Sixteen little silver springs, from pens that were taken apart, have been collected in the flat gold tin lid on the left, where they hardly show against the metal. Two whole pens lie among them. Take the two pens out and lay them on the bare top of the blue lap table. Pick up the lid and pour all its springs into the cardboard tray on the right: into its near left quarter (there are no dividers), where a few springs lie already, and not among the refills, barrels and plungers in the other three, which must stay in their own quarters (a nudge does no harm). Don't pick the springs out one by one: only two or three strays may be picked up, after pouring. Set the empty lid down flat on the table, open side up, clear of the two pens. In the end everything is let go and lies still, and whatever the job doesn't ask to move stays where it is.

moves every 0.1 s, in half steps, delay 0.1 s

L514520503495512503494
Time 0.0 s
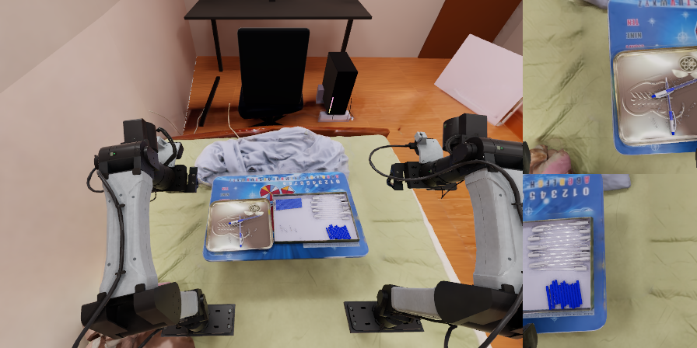C549 R603622347501588548600500498098 L445623347502588547600498499098

L527540506492522506494
L550578514485544513483
L567602520481560518486
L577618524478574522478
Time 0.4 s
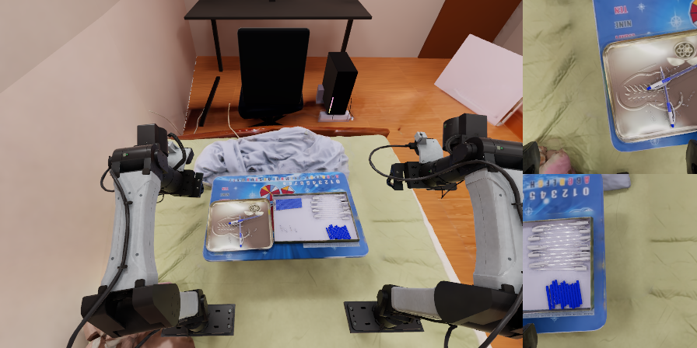C549 R603622347501588548600500498098 L450631348506591541599499486083

L577624530480578524485
L579626533480582524478
L578626535482582525486
L578626535482584525478
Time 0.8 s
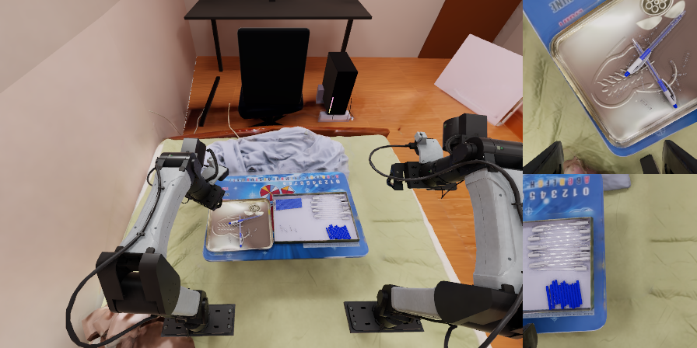C549 R603622347501588548600500498098 L464652351510597523585503448055

L579628531480584524485
L576624528480582524479
L572620525480580522487
L553592519486564517488
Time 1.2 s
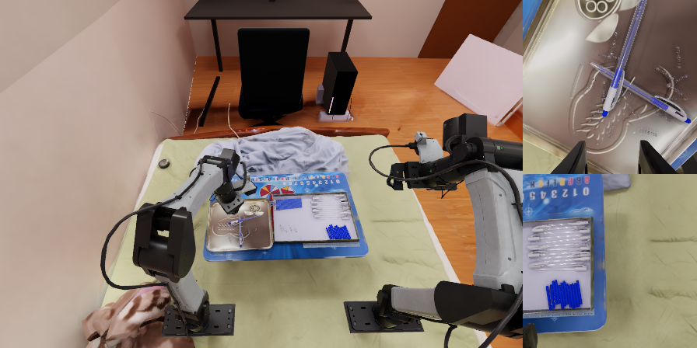C549 R603622347501588548600500498098 L478673356506600507556502417028

L539562517491550514494
L519524517498532508500
L507502512501518504500
L499496504499510504500
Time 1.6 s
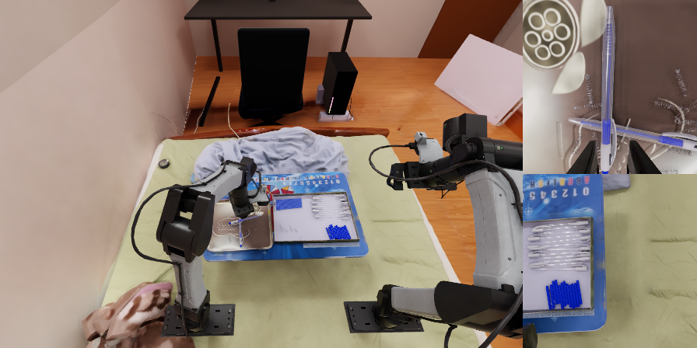C549 R603622347501588548600500498098 L484685358501600500535500406019

L499496498497506503500
L499496498497504503500
L499498496
L497498493
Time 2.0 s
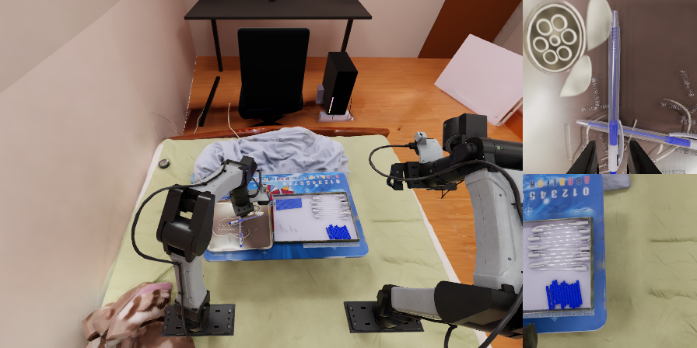C549 R603622347501588548600500498098 L484684359501600502533501406019

L498502489495502503500
L498502489
L500502492
L499502496
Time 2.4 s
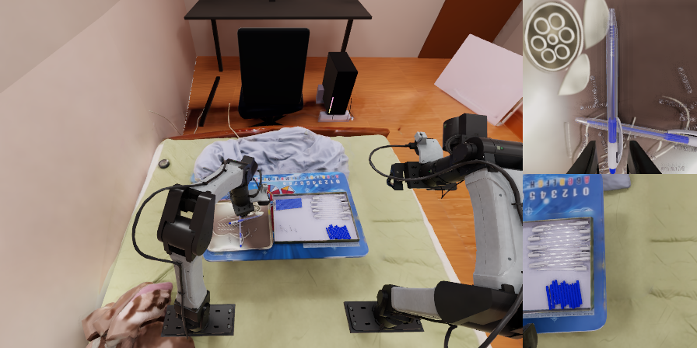C549 R603622347501588548600500498098 L484684359500600501532501405019

hold
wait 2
L507502504
L515506508502498499500
L532510514
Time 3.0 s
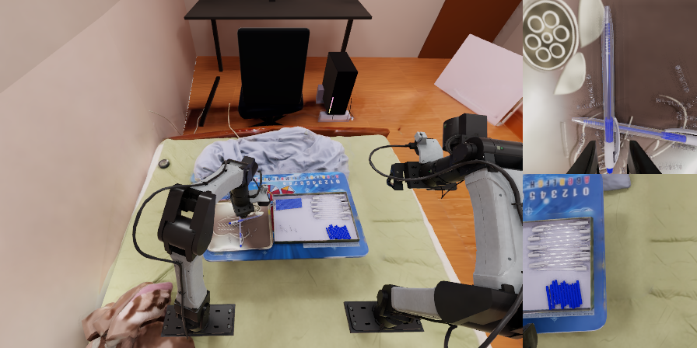C549 R603622347501588548600500498098 L484684358499600500531500405019

L545514519502500499500
L552520531505500497500
L551526535507500496500
L535532527507498496500
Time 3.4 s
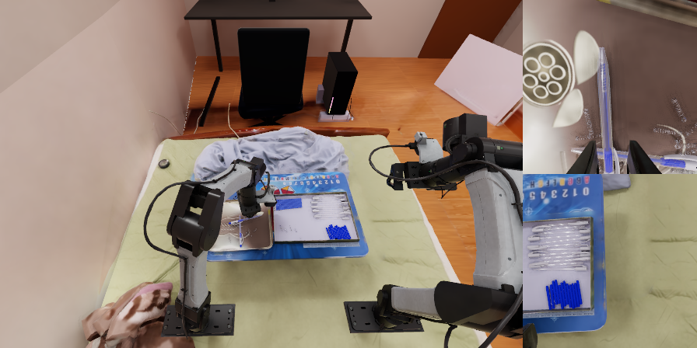C549 R603622347501588548600500498098 L491687360499600499528499404019

L520534519507498496500
L511530513505496497500
L505532505
L502536500
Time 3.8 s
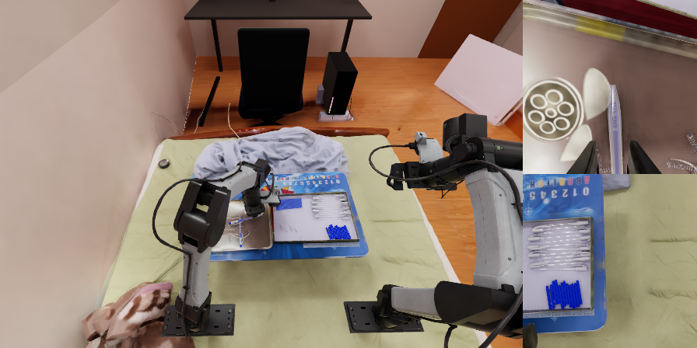C549 R603622347501588548600500498098 L494691362500600501528501404019

L500536498
L500530498500498500500
L499526496498498500500
L499520496
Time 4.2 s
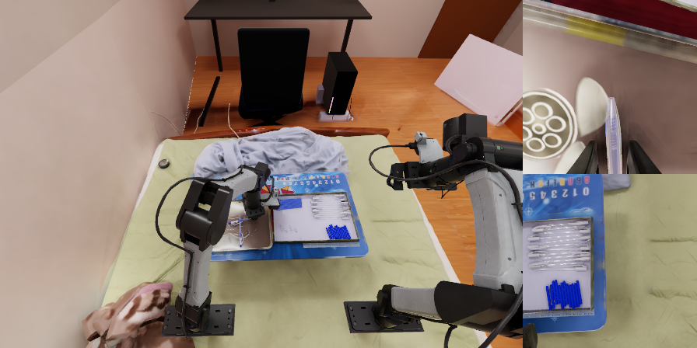C549 R603622347501588548600500498098 L494695362499600500528500404019

L499516496
L501512496
L501512496
L501512496
L499510496
L499510496500498500481
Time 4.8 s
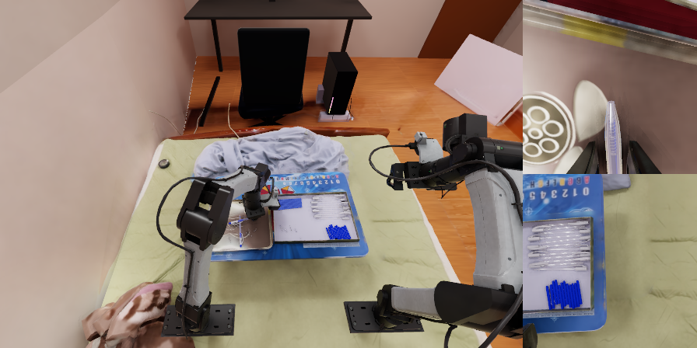C549 R603622347501588548600500498098 L493696362499600500528500404019

L499510496500498500481
L499510494498498500494
L499510494498498500494
L499510494498498500494
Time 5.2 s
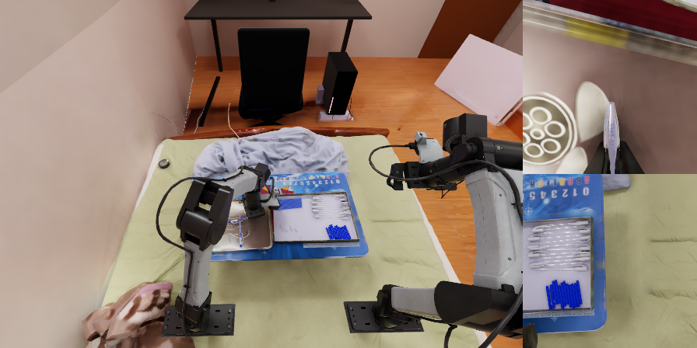C549 R603622347501588548600500498098 L494696362500600501528501404007

L499484494
L499458494
L499436494
L499414496
L502422500
L502436500
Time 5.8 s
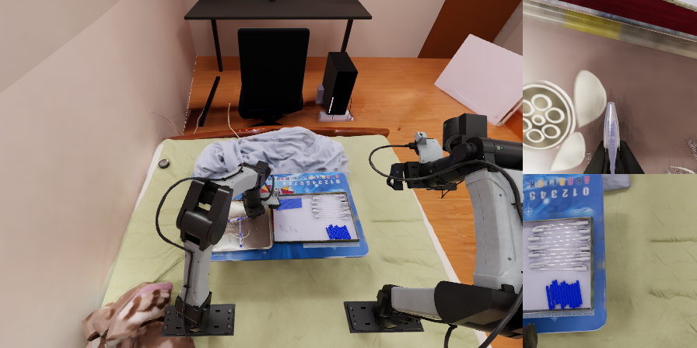C549 R603622347501588548600500498098 L493692362498600498528499404007

L499452496
L500458498
L503458503505498497494
L503458505507498496494
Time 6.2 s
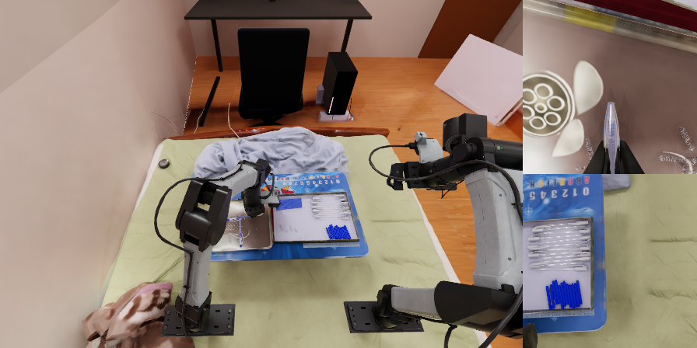C549 R603622347501588548600500498098 L493690361498600497528497404007

L505462505507498496494
L503474503505498497494
L501488502
L502502500
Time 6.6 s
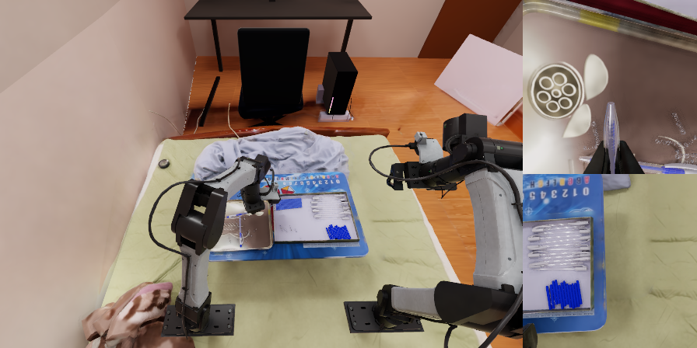C549 R603622347501588548600500498098 L493685362499600500529500404007

L500508498
L500508498
L500508500
L500508500
L500508500
L500508500
L500506500
L500506500
L500506500
L493506521502504500494
L486504544506508501494
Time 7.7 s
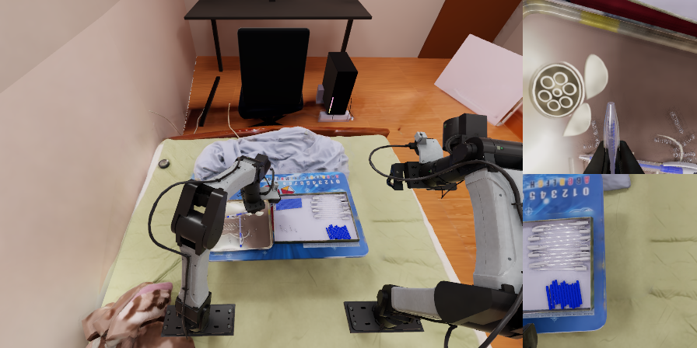C549 R603622347501588548600500498098 L494685362500600500530500404007

L472502586514516501494
L458496619520522503494
L448494644526528504494
L444494653528532504494
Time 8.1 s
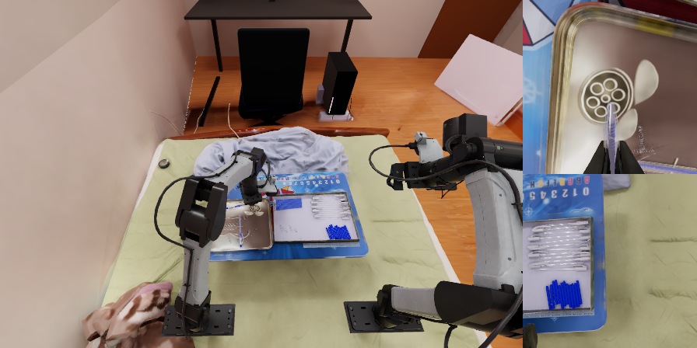C549 R603622347501588548600500498098 L491685374501600505525505403007

L445502647525536506494
L447508640523536507494
L459532597510530509494
L471554555500524510494
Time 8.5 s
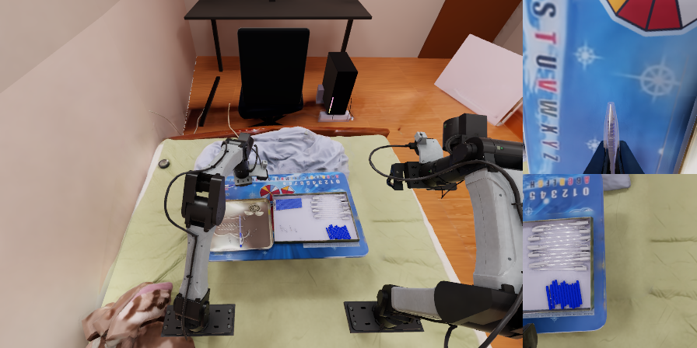C549 R603622347501588548600500498098 L482686398502598518513518402007

L482562514490516508494
L488560497488510507494
L491534496492506506494
L492512500497504503494
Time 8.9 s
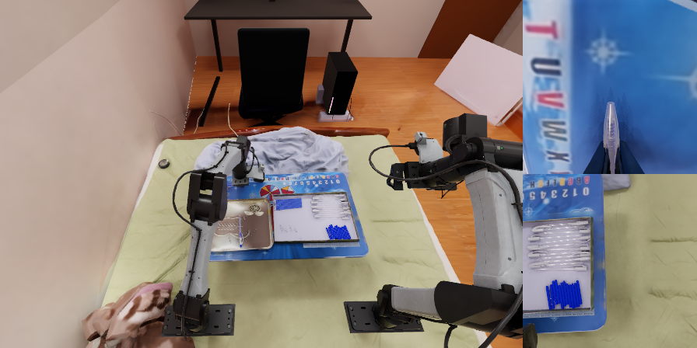C549 R603622347501588548600500498098 L480695401501599514506514401007

L493500503
L493498504
L493498504501504504518
L493498503501502504518
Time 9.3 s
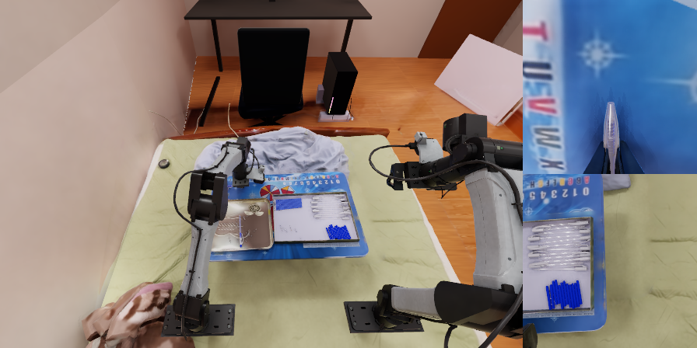C549 R603622347501588548600500498098 L480696401501599513505513401008

L494502501499502504515
L494504499
L496504499
hold
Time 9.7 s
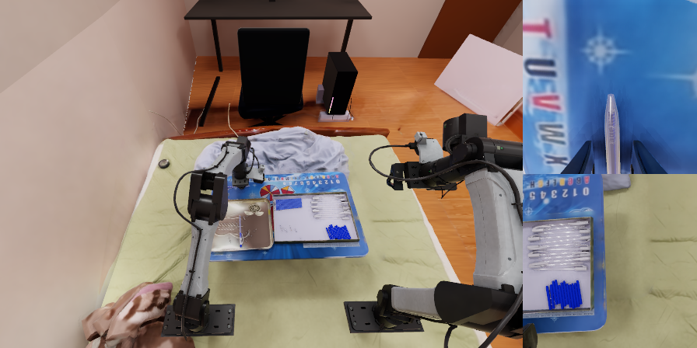C549 R603622347501588548600500498098 L479696402499599514504514401024

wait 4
L501472504507500497500
L502446509511500496500
L503404513520500494500
L506360520529500492500
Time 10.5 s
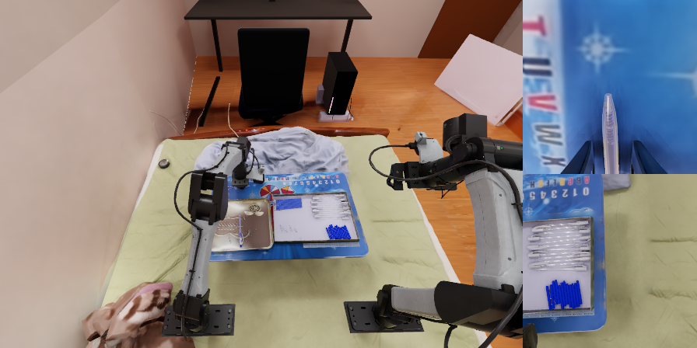C549 R603622347501588548600500498098 L479696401499599513504513401024

L507326506533484491500
L509310488536468488500
L505362433522432487500
L505430382504402484500
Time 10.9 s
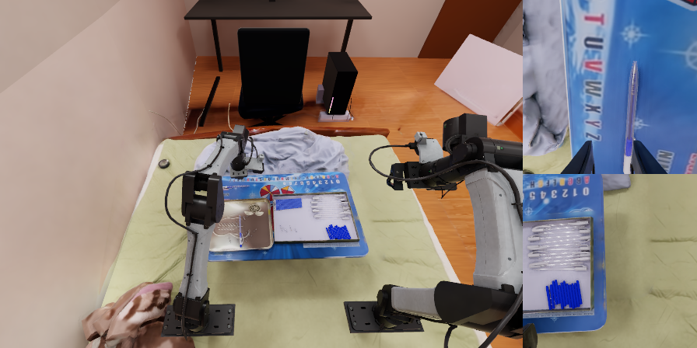C549 R603622347501588548600500498098 L479677401500597525512525404024

L506488351488380483500
L508510352486368480500
L503516357488360481495
L499512356492356482495
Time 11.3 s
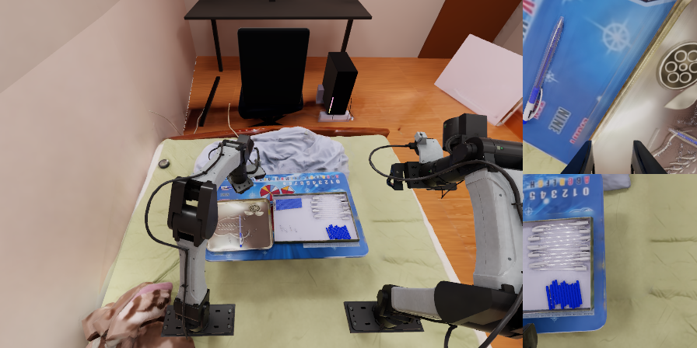C549 R603622347501588548600500498098 L481676377495599513559514421023

L501516363494356482500
L509524366496360483500
L512522398498382483500
L513516425502406484500
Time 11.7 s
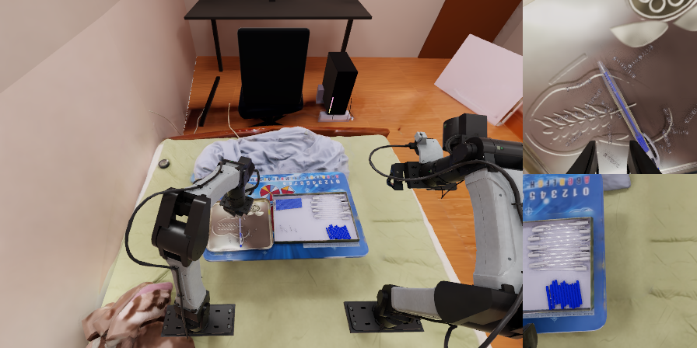C549 R603622347501588548600500498098 L479682353493600498596506472020

L514500468507438487500
L513492489511462490500
L514486503510480492500
L510488500510488494500
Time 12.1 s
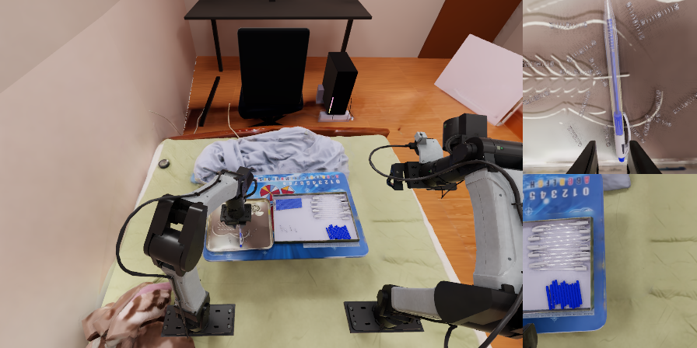C549 R603622347501588548600500498098 L480685346498600496600503502020

L507488497507492496500
L505488497507496496500
L504488499507498497500
L502492499
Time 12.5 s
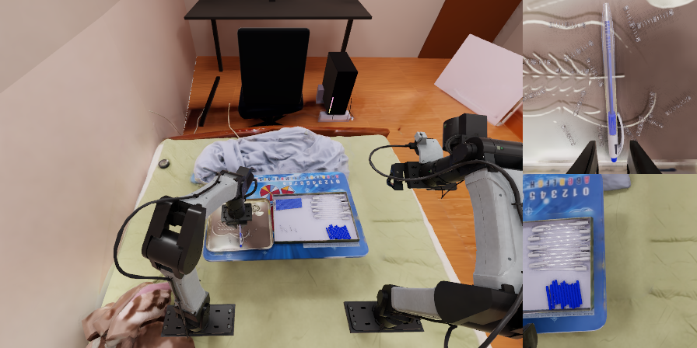C549 R603622347501588548600500498098 L481684346499600498600501506020

hold
hold
hold
hold
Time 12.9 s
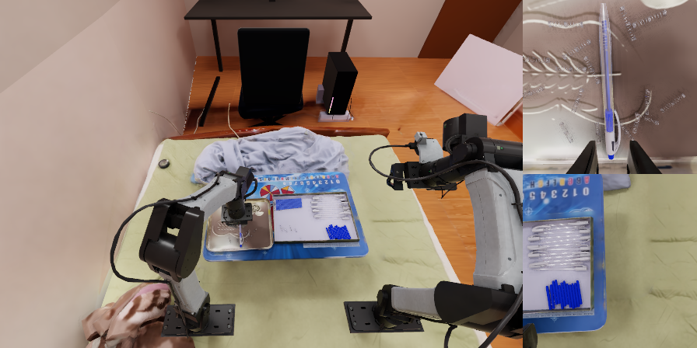C549 R603622347501588548600500498098 L482683346500600499600500506020

hold
L502508511502500499500
L503514521507498497500
L503528521507498497500
L498542518
L496550509498498501500
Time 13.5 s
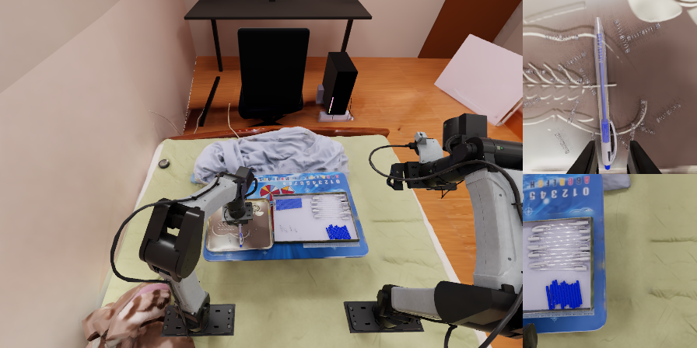C549 R603622347501588548600500498098 L482684348501600503600499506020

L497554505
L495552503
L496548501
L495542503
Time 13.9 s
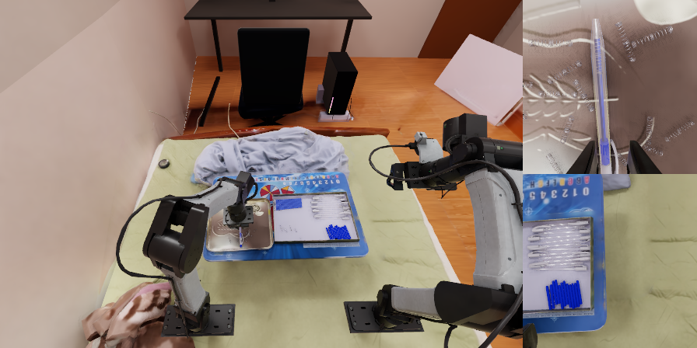C549 R603622347501588548600500498098 L482690348501600502600499506020

L497540505
L494536501495498503500
L493534494491498502500
L493528494491498502500
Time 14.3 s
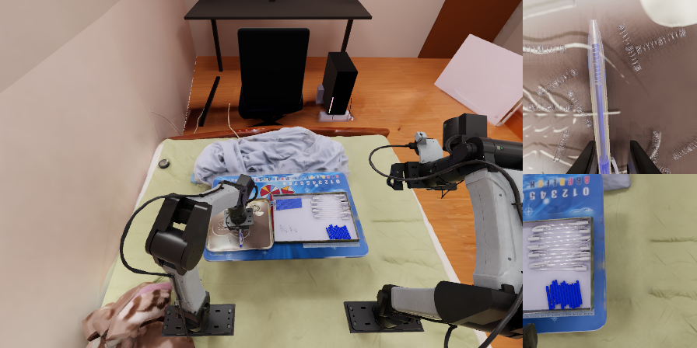C549 R603622347501588548600500498098 L482694348501600503600499506020

L493522494493498503500
L493518496493498503500
L493518496493498503500
L493516496493498503500
L493516496493498503500
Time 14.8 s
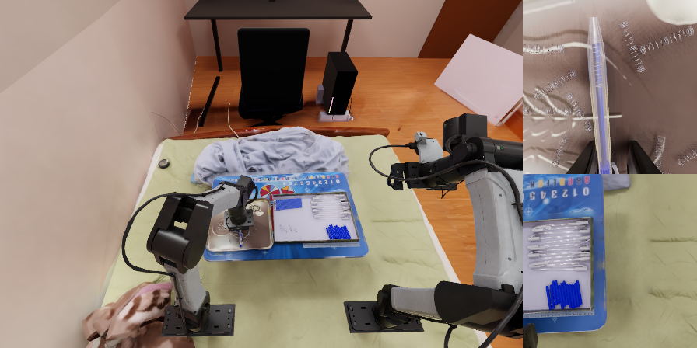C549 R603622347501588548600500498098 L482695348501600502600499506020

L494514499496498501481
L496510499498500501481
L500510498498500501494
L502510499498500500495
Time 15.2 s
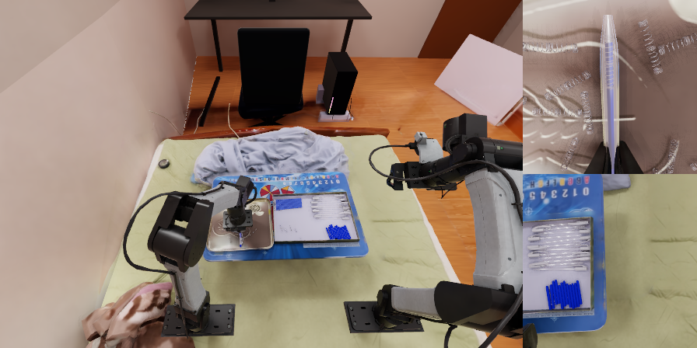C549 R603622347501588548600500498098 L481696348500600501600500507006

L502510499498500500495
L500508498498500500495
L502482499
L502456499
L502434499
L502418499
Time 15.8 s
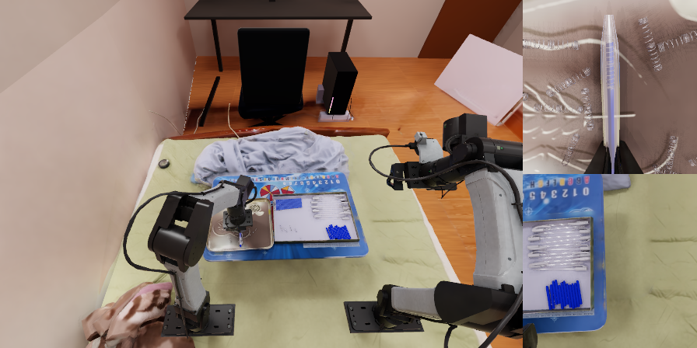C549 R603622347501588548600500498098 L481695348500600499600501507006

L501430496
L499446494
L500460492
L501468496
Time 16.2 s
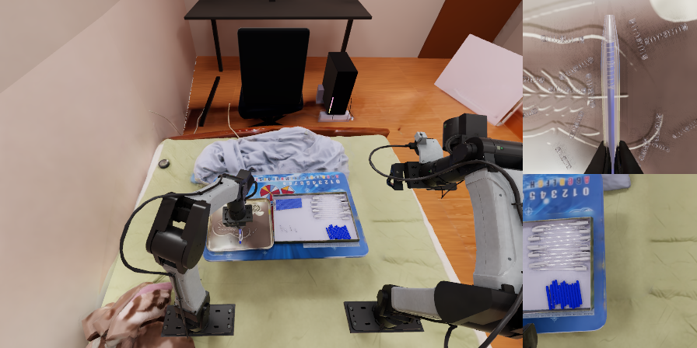C549 R603622347501588548600500498098 L481689348499600497600501507006

L502468500
L501468502507500497495
L503470505507500497495
L503478505
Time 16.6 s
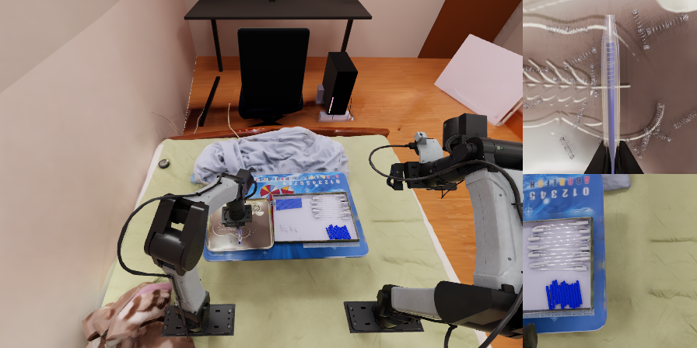C549 R603622347501588548600500498098 L481687347499600498600501507006

L501492502
hold
L499504498
hold
